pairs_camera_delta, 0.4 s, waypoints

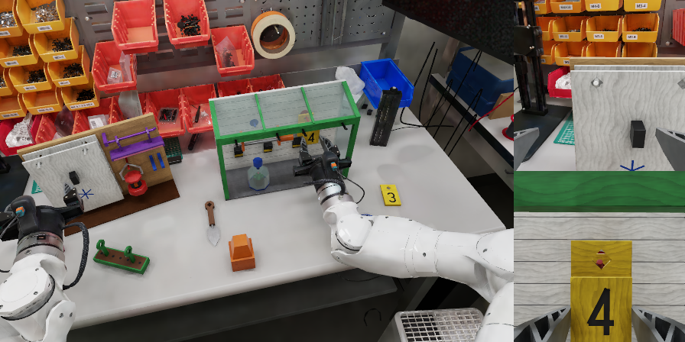R 146 -79 941, -20 -80 56, 98 -17 11, 41. L -449 50 749, -40 -54 74, 91 -32 26, 82. Camera 774, -3 -69 -73

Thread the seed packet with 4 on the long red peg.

R: position x=-3 y=-1 z=+7 rotation rx=+1.4 ry=-0.9 rz=-0.8 grip=-41 | L: position x=+0 y=+0 z=+1 rotation rx=+0.6 ry=-0.3 rz=-0.3 grip=+1
